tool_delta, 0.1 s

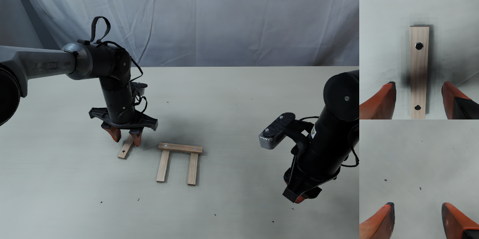R 224 413 229, 1 100 -2, 74 1 68, 43. L -135 471 397, -1 100 -3, 97 0 -25, 44. Camera 497, -1 71 70, 100 1 0

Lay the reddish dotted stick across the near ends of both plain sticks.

R500500500500500500501 L500500500500500500501
